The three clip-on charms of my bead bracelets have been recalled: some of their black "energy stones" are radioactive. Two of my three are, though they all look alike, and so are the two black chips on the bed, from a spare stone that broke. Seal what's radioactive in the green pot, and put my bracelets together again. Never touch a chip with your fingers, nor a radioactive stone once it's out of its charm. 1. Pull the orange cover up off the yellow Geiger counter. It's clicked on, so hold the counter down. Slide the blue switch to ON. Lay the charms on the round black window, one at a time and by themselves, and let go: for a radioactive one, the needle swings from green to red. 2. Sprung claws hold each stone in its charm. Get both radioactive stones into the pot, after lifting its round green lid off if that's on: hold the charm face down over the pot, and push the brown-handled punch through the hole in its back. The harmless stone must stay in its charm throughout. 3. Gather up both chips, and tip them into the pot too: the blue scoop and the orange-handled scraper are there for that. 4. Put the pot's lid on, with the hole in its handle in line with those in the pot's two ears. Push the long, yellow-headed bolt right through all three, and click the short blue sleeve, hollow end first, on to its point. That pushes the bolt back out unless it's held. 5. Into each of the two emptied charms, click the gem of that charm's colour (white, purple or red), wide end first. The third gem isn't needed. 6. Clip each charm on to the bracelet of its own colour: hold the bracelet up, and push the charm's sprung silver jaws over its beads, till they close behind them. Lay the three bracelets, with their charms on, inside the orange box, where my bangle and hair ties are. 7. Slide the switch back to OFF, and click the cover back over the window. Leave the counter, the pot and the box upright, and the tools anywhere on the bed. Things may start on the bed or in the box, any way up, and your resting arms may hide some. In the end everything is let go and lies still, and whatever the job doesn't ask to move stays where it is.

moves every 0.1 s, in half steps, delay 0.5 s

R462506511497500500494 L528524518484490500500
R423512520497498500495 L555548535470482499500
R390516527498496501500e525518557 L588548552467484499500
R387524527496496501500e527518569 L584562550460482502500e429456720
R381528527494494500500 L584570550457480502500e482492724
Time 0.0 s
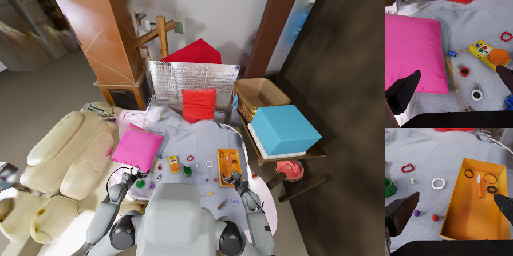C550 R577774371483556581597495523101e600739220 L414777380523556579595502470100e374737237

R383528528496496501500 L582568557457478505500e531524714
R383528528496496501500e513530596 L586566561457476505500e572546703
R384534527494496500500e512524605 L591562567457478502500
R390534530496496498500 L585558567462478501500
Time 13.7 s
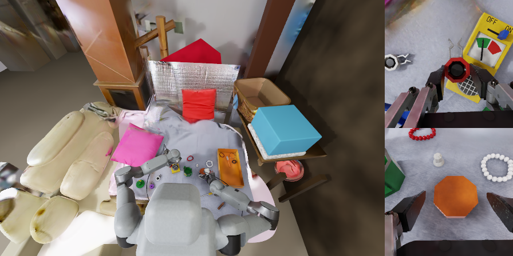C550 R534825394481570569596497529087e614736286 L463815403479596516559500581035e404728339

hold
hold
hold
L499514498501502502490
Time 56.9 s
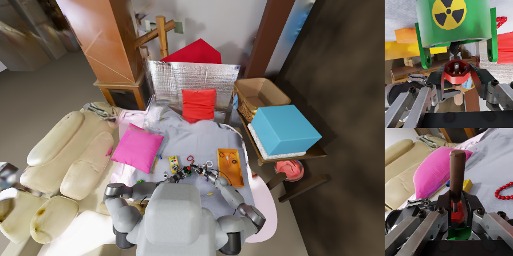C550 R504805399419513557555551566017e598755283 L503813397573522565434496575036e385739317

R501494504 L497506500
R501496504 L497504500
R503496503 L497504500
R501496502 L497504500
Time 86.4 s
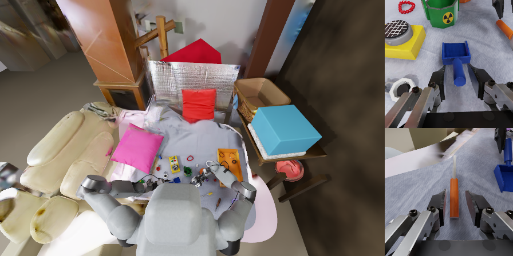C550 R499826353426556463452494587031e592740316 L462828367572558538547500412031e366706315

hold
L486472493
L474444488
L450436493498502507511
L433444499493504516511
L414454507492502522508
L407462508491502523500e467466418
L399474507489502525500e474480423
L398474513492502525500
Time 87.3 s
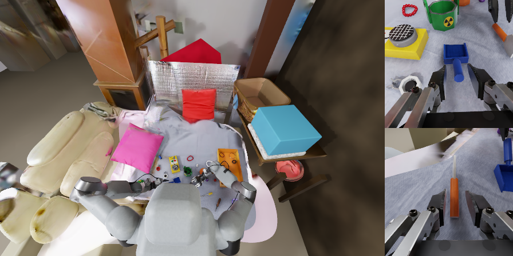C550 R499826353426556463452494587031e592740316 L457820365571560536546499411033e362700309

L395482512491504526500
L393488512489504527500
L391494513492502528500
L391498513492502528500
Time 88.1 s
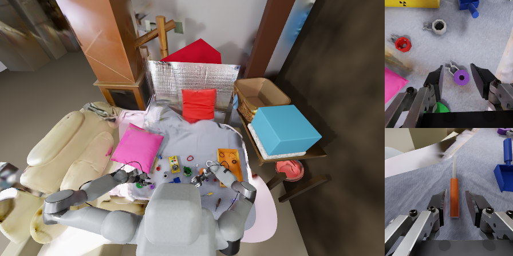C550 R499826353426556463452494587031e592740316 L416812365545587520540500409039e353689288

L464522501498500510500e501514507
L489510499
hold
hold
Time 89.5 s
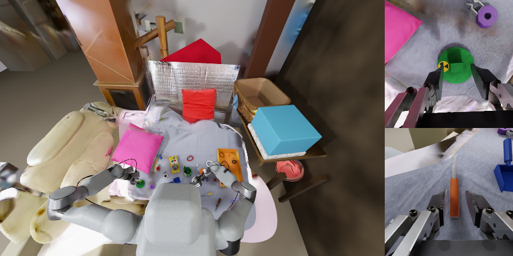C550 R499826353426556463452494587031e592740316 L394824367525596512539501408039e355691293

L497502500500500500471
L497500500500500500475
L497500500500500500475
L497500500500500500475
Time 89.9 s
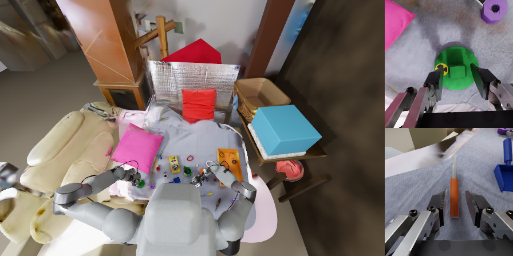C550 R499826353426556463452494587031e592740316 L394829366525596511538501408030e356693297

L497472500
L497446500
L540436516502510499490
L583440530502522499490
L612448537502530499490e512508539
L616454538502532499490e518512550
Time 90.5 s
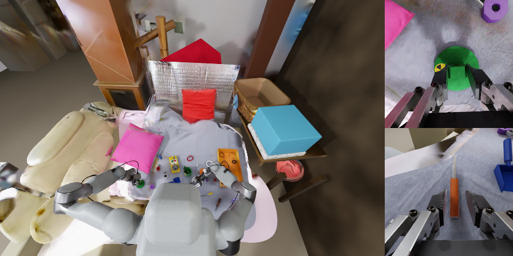C550 R499826353426556463452494587031e592740316 L393828365525596510539500408026e356692297

L619464533500532497490
L618468531500532497490
L616470536502532499490
L615470537503532500490
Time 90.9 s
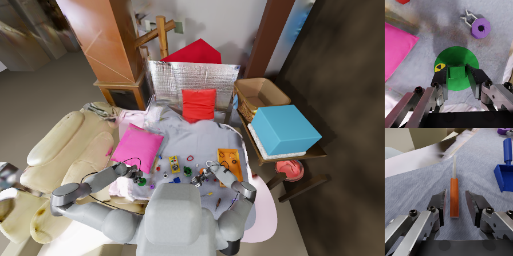C550 R499826353426556463452494587031e592740316 L405817370525597507527500404026e357691299

L613474538503532500490
L613476538500532500490e559516579
L613478538500532500490e567522577
L616480538502530499490
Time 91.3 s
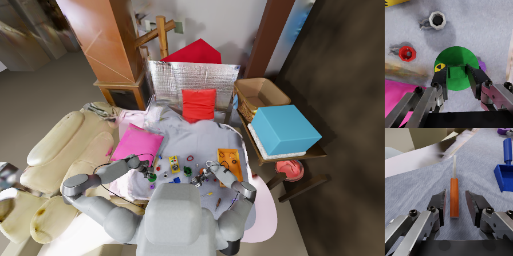C550 R499826353426556463452494587031e592740316 L429811375527596501505500400026e363693313

L615484537502532499490
L613486538502532499490
L611488542503530500490
L611490542501530502490
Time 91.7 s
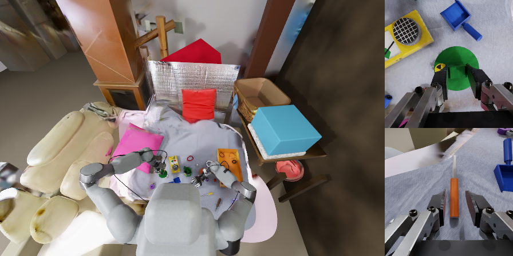C550 R499826353426556463452494587031e592740316 L452806382527596495482500402026e375694329

L613494541500530500490e616524554
L613496544502530499490e621528544
L599508537500526500490
L584518531501522502490
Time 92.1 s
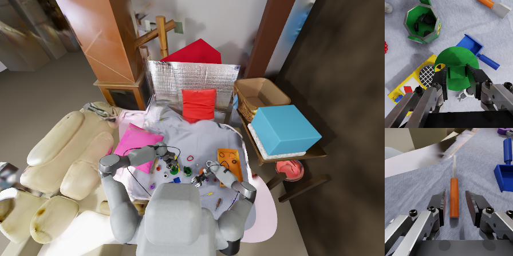C550 R499826353426556463452494587031e592740316 L475804388526596489460500408026e394697343

L541526521501510502490
L505530509
L488520505
L496506501
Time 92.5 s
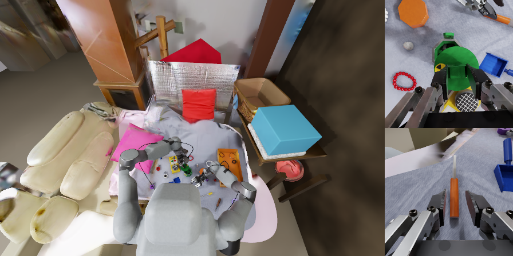C550 R499826353426556463452494587031e592740316 L498804395523596484440500420026e414700353

L500498503
hold
hold
hold
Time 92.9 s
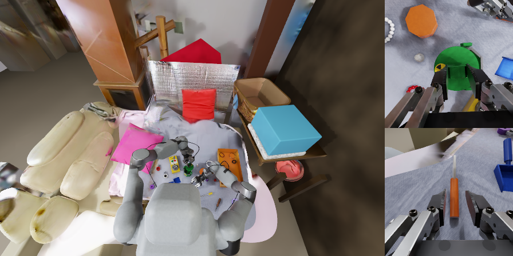C550 R499826353426556463452494587031e592740316 L502809397521596483437500423026e425703355

hold
L500514500502506499490
L500530497502510499490
L494534487500508500490
L489526481
L485516482
L482514481
L490514488
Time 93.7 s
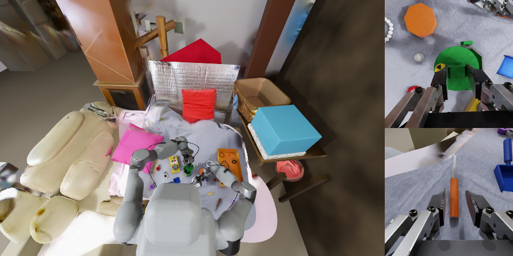C550 R499826353426556463452494587031e592740316 L503811397521596483434502425026e425704355

L496516493
L500516497
L502516499
L500510500500500500517
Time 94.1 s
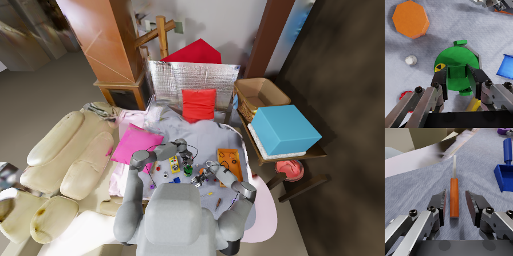C550 R499826353426556463452494587031e592740316 L500814394521596483433502426026e424706354

L500506500500500500517
L500502500500500500515
L500502500500500500507
hold
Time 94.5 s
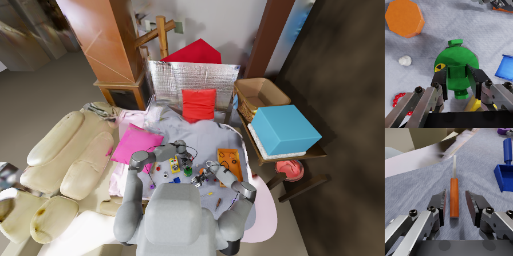C550 R499826353426556463452494587031e592740316 L500817393521596482433501426026e423707354

hold
hold
hold
hold
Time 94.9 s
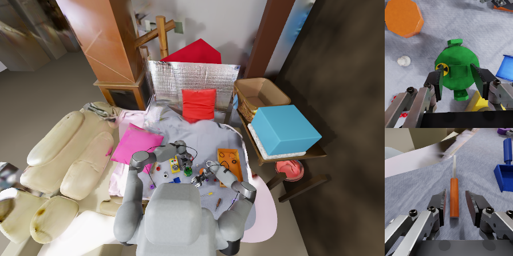C550 R499826353426556463452494587031e593740315 L500818393521596482433501426039e423707354

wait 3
R539496493502506490500 L497468503
R579494488505512481500 L494436505
R605490482508514475500 L462444527507500505500
R601486477509512477500 L433472541511502509500
R600484476508512475500 L408498546512502514500
R601486477508512475500 L405504549513502515500
R600484479508512475500 L405506551514502514500
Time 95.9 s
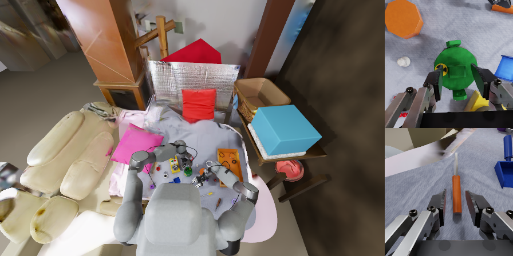C550 R508826353428562468456496590031e599736311 L499813393521596482433501426040e421705354

R601486477508514475500 L406508550514502514500
R584488482506512479500 L403510550513502515500
R570492483504508483500e526472450 L403512550513502515500e474504491
R532494491504504492500e512490471 L403514553514500514500e474508491
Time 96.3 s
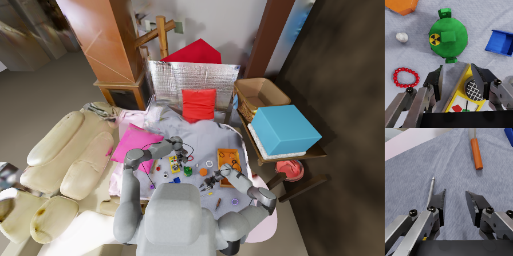C550 R530824350438576479465498594031e614725299 L483810403512599490431502427040e416700353

R507496496 L407518547512500511500
L407520547513502512500
L401520550513500515500
L404524547512500514500
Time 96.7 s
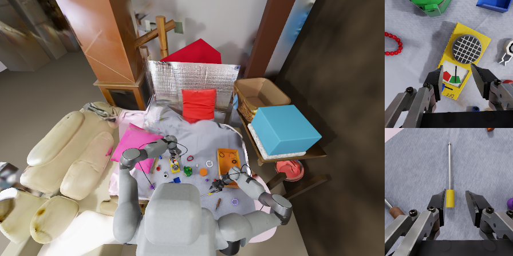C550 R548822346449585487473498596031e622716289 L464812413501600501429502430040e411698352

L407526547512502514500
L419528537510500512500
L435528528508500509500e495526494
L465518514504500505500e495520494
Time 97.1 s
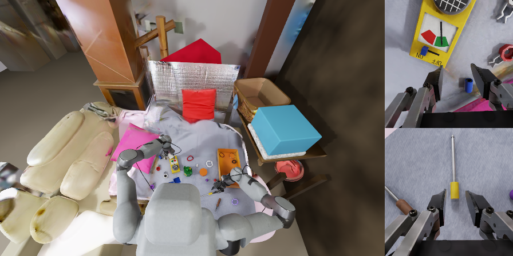C550 R549822346450586488474498596031e624715286 L446815424493599511428502431040e408700351

L488508502
hold
hold
hold
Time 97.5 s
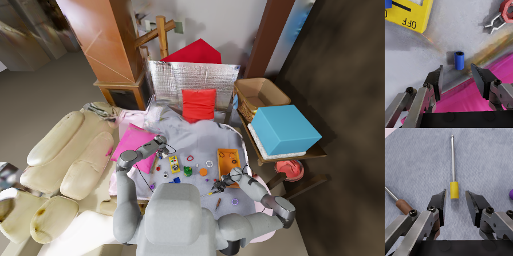C550 R549822346450586488474498597031e624715286 L430820432485597518426501432040e407702350

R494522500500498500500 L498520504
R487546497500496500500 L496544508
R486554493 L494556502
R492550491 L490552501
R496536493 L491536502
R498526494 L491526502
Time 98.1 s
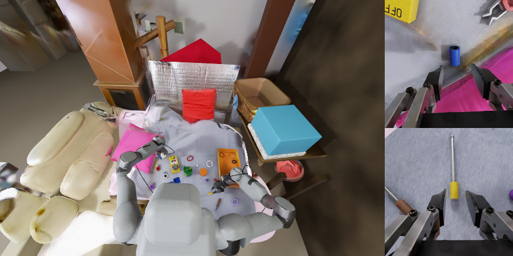C550 R549823346450586489473497596031e623716287 L429822433485597519427502432040e408705350

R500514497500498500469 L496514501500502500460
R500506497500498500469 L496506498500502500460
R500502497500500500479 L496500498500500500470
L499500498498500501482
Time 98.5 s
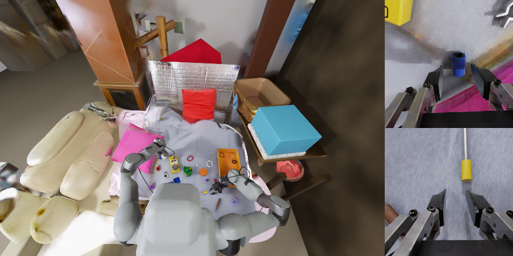C550 R546832346450586488472498596031e621720289 L428832434485597519427502432040e412710350

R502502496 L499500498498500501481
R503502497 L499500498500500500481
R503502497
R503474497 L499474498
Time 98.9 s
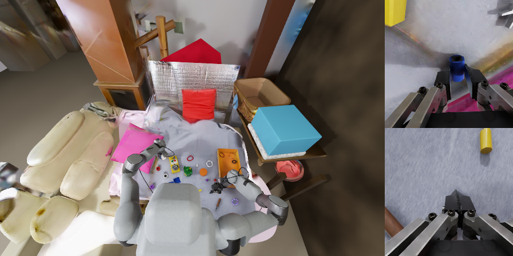C550 R546834346450586488472497596000e620722290 L428834434485597519427502432020e413712350

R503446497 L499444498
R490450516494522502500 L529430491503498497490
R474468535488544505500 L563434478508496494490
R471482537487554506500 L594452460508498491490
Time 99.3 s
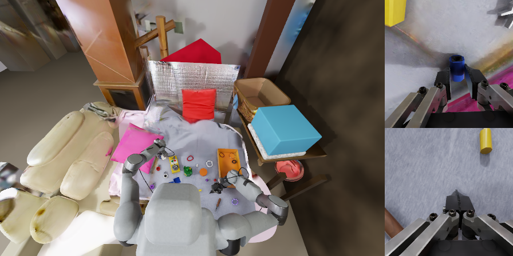C550 R545834346450586488472497596000e621721289 L428834434485597519427502432020e412711350

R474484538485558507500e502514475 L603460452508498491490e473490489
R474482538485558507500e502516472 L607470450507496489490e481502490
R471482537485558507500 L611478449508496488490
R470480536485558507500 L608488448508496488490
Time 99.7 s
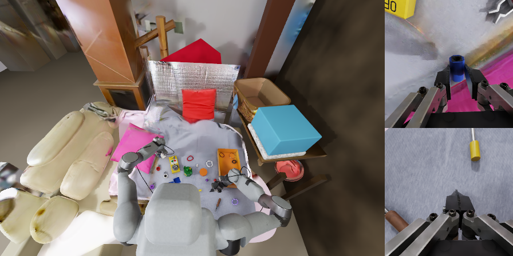C550 R543826349447585492488502599000e622719287 L432822432485597521429505430020e406705349

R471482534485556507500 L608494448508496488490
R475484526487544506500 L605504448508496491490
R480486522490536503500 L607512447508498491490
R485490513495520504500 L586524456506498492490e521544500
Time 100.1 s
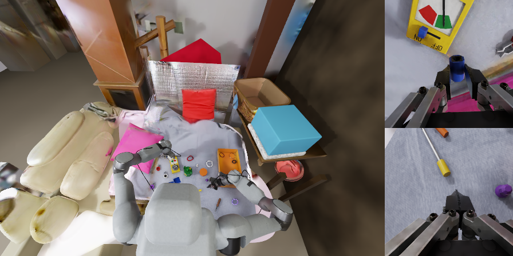C550 R537822358443582507530513594000e622721283 L451816424491596527433514428020e403703348

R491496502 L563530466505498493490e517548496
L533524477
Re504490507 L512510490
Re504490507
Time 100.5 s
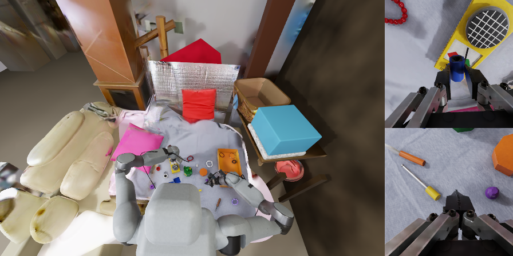C550 R533820365445581519561523576000e622723280 L472816415496594534437524426020e405706349

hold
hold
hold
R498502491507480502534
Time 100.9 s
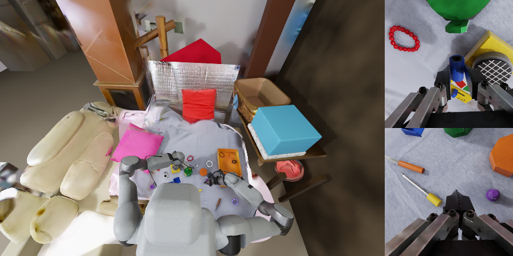C550 R532819365444581520562524575000e622724280 L480820411499593536438527426020e408712348

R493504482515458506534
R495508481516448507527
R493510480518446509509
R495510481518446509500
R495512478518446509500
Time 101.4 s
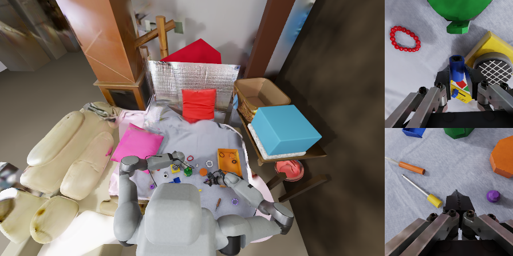C550 R531819364442580518557523579006e622723282 L480820411499593536438527426020e408712348

R492510481518446509500
R493510482518448509500
R494508487515456506500
R497508487512464505500
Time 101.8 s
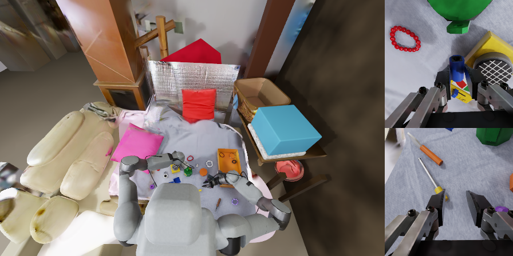C550 R529820358433574504520513597033e620724287 L480820411498593536438527426020e408712348

R498504494505480503500e488516510
R500504500e494512500
hold
hold
